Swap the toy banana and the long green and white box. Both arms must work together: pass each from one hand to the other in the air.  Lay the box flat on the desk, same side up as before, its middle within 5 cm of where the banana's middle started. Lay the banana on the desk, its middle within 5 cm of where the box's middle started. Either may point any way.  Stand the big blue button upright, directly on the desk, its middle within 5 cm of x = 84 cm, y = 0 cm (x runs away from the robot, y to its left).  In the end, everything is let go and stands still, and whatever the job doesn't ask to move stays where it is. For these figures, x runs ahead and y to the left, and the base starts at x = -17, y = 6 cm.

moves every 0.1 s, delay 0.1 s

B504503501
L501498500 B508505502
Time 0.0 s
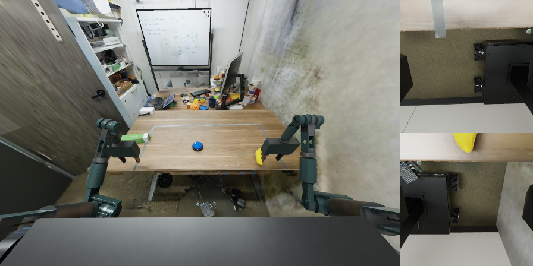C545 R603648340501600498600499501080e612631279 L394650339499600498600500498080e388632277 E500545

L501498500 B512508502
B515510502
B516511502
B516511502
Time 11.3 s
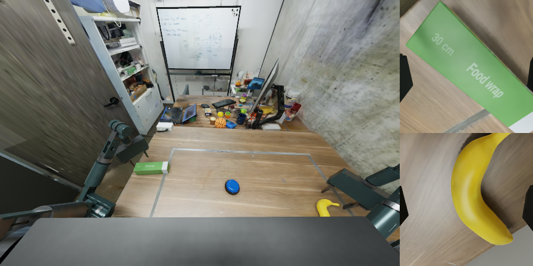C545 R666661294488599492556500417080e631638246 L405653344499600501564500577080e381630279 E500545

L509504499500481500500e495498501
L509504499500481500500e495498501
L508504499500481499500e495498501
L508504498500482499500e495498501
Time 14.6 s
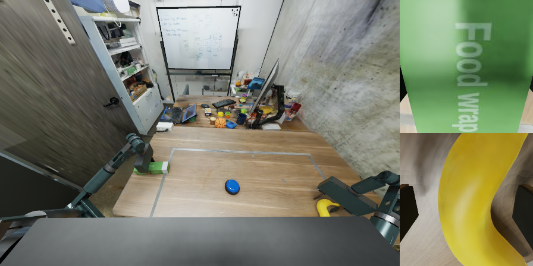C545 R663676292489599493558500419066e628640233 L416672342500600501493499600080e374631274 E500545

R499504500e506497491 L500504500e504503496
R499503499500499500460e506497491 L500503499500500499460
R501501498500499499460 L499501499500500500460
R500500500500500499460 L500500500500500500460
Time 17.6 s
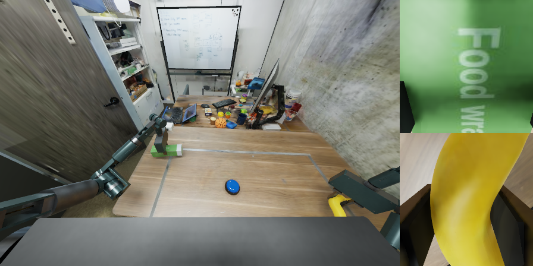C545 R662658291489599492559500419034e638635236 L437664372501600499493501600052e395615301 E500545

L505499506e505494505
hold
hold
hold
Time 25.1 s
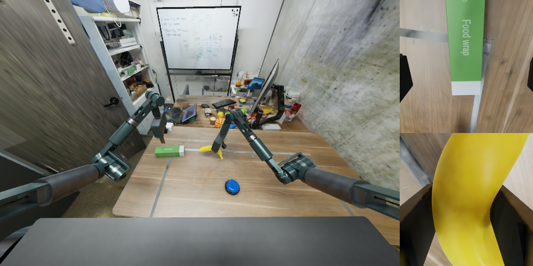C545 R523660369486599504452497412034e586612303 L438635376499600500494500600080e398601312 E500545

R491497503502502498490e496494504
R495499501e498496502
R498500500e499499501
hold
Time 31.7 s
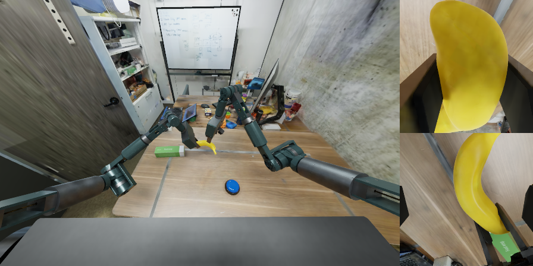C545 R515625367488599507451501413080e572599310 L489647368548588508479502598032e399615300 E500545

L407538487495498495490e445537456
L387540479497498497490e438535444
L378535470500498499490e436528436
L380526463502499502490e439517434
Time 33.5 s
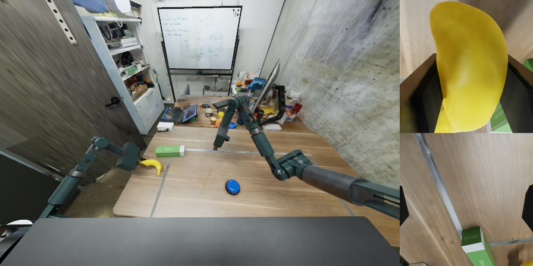C545 R527639358486599506478503403080e587613301 L407666345546588509480500598032e359629259 E500545

R540549442500471498500e554540459
R538546434499470498500e553534455
R534539431499471499500e550526455
R528530435498475499500e542518460
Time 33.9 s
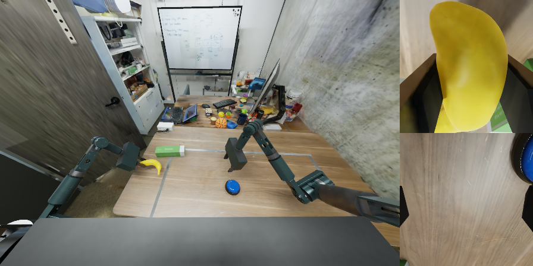C545 R541656334486599500519503402080e606627288 L407666345546588509480500598032e359629259 E500545

R521521447497481499500e531510469
R512511468498488500500e518505482
R505504489500496500500e507502493
R501501498
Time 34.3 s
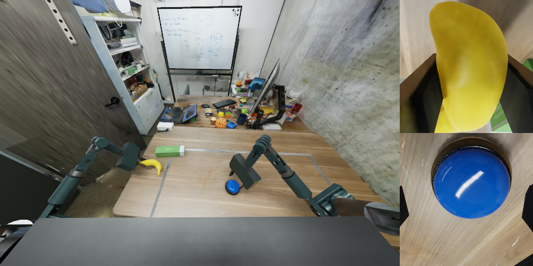C545 R548664316487599495543501410080e618631276 L407666345546588509480500598032e359629259 E500545

hold
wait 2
R499505498 L500506500
R498510497 L500512499
R497511497 L499514499500501501490
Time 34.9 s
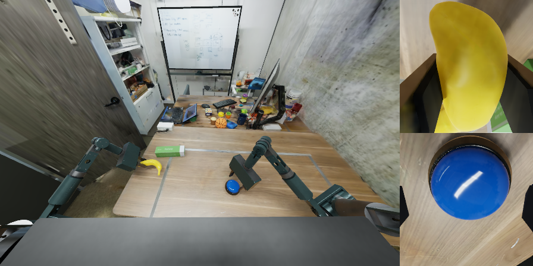C545 R548665315487599495543501410080e619632275 L408667345546588510480500598032e359630259 E500545

R497511496499500499500 L499514499
R498509497e505497502 L500511499
R499508498e507496503 L500509500
R500508500 L500509500
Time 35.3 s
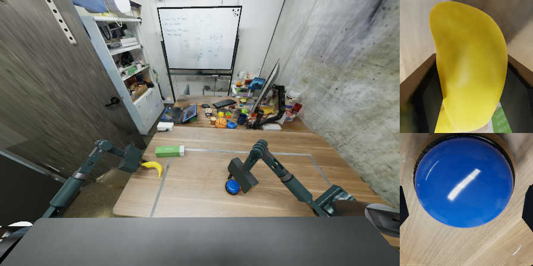C545 R547670314488599494543500410080e620632274 L407673345545589509481499598032e359630257 E500545

R499507500 L500507500
R500505499 L500505500
R500504499 L500504500
R499505499 L500504499
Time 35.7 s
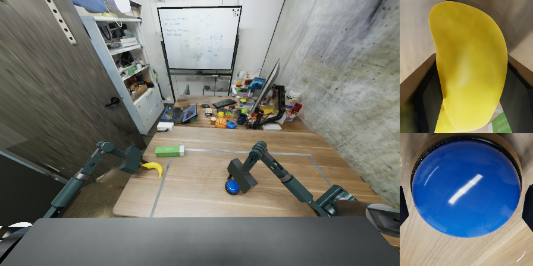C545 R547672314488599494543500410080e621632274 L407675345545589509481499598032e360631257 E500545

R499505500e506496503 L500503499
R500504500e507495504
R501502500500500500460 L500500500500500500533
R500501500500500500460 L500500500500500500533
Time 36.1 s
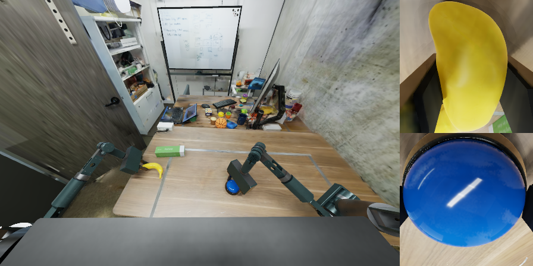C545 R546674313488599494543500410077e622631274 L407676345545589509481500598038e360631257 E500545

R500500500500500500460 L500500500500500500521
R500500500500500500460
R500500500500500500460
hold
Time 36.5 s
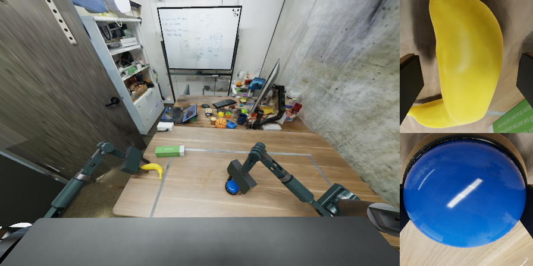C545 R546674314488599494543500410074e622631274 L407676345545589509481500598064e360631257 E500545

R500493500 L497493500
R500485500 L493487499
R499481501 L492478499
R500480501 L493470500
R500479501e502492514 L494467501e498496508
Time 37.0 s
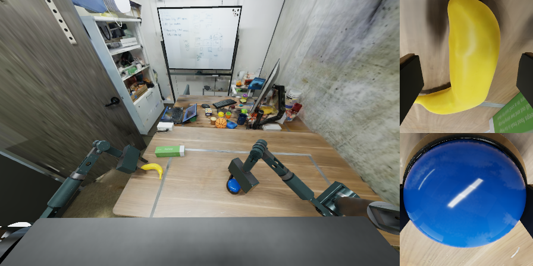C545 R548668313489599493543499410074e622630277 L405670344546589508482501598064e358630257 E500545

R499479501e502490516 L494468500e499496509
R500479502 L494468500501499500516
R500479501 L494467500501500500516
R500488501 L496481501
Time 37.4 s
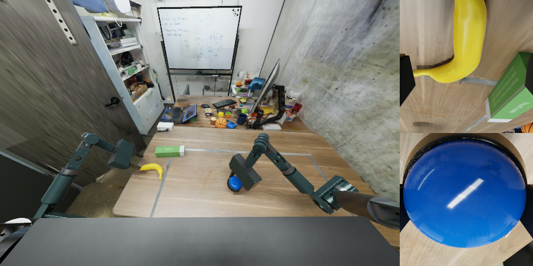C545 R547658313489599493543499410074e622627282 L402654343546589508481500598080e357627261 E500545

R500497501 L499496502
hold
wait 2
R500500504e499499502
R500501517501504500490e497498505
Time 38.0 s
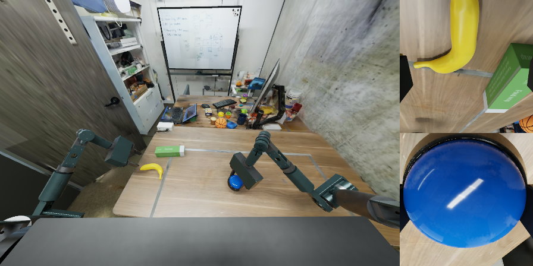C545 R547657314488599494543499410074e621626283 L402652344546588510482499598080e356626263 E500545

R500501534502508500490e494496509
R502501548502511500490e491494513
R505501559502514500490e490492517
R509501566502516500490e489489519
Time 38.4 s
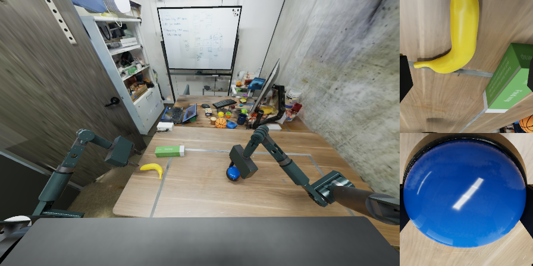C545 R548658331488599498529502404074e618624288 L402652344546588510482499598080e356626263 E500545

R514500571502517501490e487488520
R517500572502518501490e486486521
R520500569501518501490e485483523
R523500564500517501490e485482523
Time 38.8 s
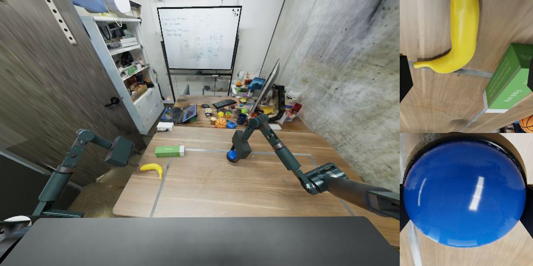C545 R556659366487599505499505400074e611617298 L402652344546588510482499598080e356626263 E500545

R523501558500516501490e484481522
R522503549499515501490e485481520
R519504540498513501490e486481518
R516505531498510501490e487481516
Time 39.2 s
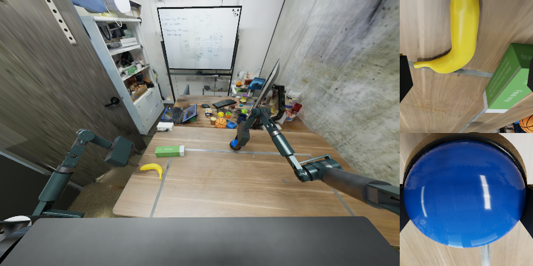C545 R564660386488599507478504402074e606611305 L402652344546588510482499598080e356626262 E500545

R512505523497508501490e489484513
R509504517497506501490e490486511
R505503511499504501490e494490507
R502502506499503500490e497495504
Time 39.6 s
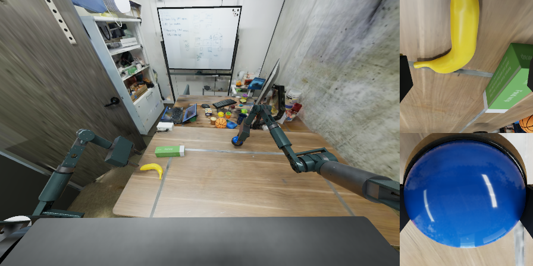C545 R570663395488599505468501405074e601604311 L402652344546588510482499598080e356626262 E500545

R501501502e498497502
hold
hold
hold
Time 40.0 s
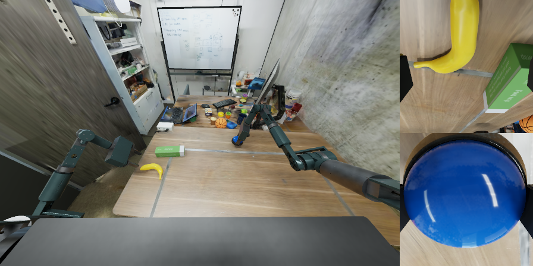C545 R570663396488599504466500406074e600603312 L402652344546588510482499598080e356626263 E500545

hold
L502502505e503500505
L509508517498500501500e513501518
L519514531497501503500e525500534
L530514542498503506500e534496545
L538511545499505508500e540490551
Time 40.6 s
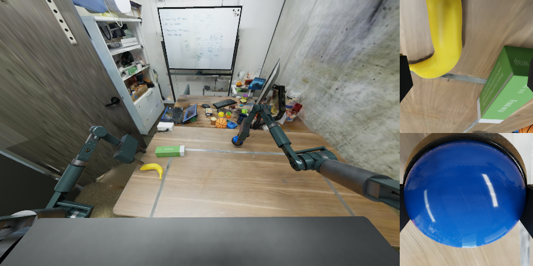C545 R570663396488599504466500406074e600603312 L407658353542591506482502598080e363626272 E500545

L540505544499507510500e542484551
L537499539500507511500e540479547
L531494531501506509500e532480536
L519495518501504506500e520486521
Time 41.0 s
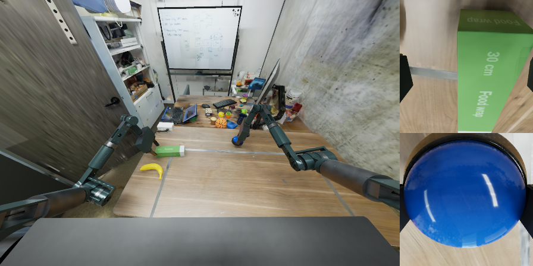C545 R570663396488599504466500406074e601603312 L422660371528596502491501600080e379620292 E500545

L507497507501502502500e508495508
L502499501
hold
hold
